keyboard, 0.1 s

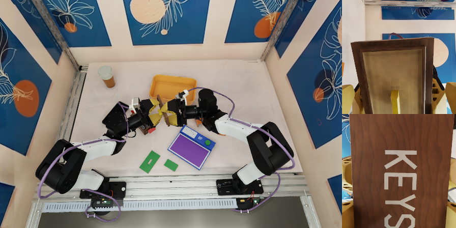R -35 734 428, -99 10 -3, 10 99 -3, 76. L -68 734 452, 86 -7 50, -8 -100 0, 93. Camera 961, -2 86 51, 100 2 0

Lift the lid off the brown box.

R> x5
